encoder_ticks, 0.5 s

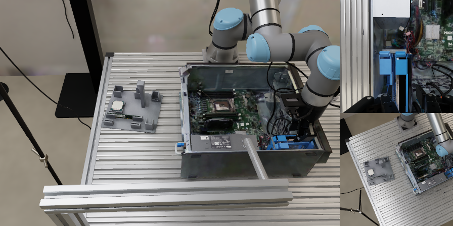R joints 90 -75 98 -113 -90 -91, 574 132 184, 0 1 -100, -100 0 0, 43. Camera 1114 -287 954, -64 2 -77, 3 100 0
3071,1194,3163,759,1022,1015,43

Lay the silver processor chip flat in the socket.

3072,1176,3120,821,1022,1017,57
